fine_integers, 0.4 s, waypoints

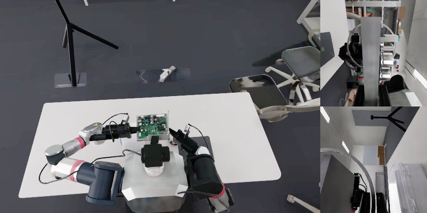R 305 -100 239, 68 73 0, 1 -2 -100, 6. L 287 93 326, 2 -100 1, 0 1 100, 15. Camera -134 -23 1327, 50 -2 -87, -6 -100 -1
30535,-9996,23857,-14998,5774,-6041,594,28684,9286,32570,15631,106,142,1546

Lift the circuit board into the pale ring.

30790,-9306,23930,-15066,5170,-5389,0,28672,9286,32551,15624,100,144,0
